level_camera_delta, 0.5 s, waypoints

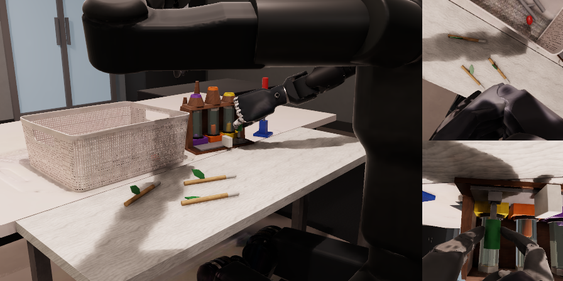R 84 299 1176, -41 62 67, -82 6 -56, 17, tips 7 97 169, 8 139 178, -12 101 122, -23 102 122, -37 101 124. L -64 105 881, 4 100 -2, 26 1 96, 28, tips 29 108 163, 31 160 168, 30 111 106, 50 114 101, 65 118 97. Camera 357, 0 28 96, 100 0 0

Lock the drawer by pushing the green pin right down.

R501506498500500500483t500500500i500500500 L500500500500500500506t500500500i500500500
